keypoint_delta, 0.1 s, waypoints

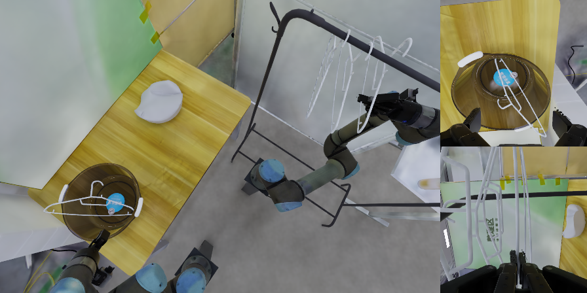R 497 677 374, -94 0 33, -1 100 -3, 4. L -450 837 -113, -34 90 27, -62 0 -78, 88. Camera 1239, 0 96 28, 100 0 0

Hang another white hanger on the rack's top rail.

R491490476499505501500496501
